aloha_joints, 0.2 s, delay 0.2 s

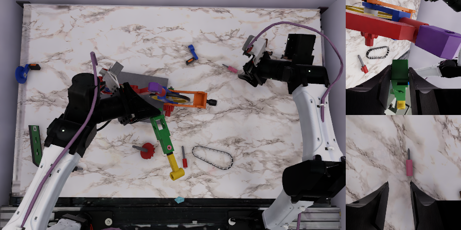R joints -3 130 113 -49 -40 -54, 514 -244 89, 35 63 -70, 86 -51 -3, 34. L joints -17 99 79 -23 45 -57, 367 49 207, 30 -82 -49, 17 -46 87, 24. Camera 301 0 853, 8 -1 -100, 0 -100 1
[-0.290, 1.724, 1.374, -0.395, 0.782, -0.990, 0.27, -0.056, 2.264, 1.970, -0.862, -0.707, -0.947, 0.39]

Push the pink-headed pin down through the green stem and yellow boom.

[-0.290, 1.724, 1.374, -0.395, 0.782, -0.990, 0.00, -0.066, 2.335, 1.969, -0.802, -0.702, -1.006, 0.39]
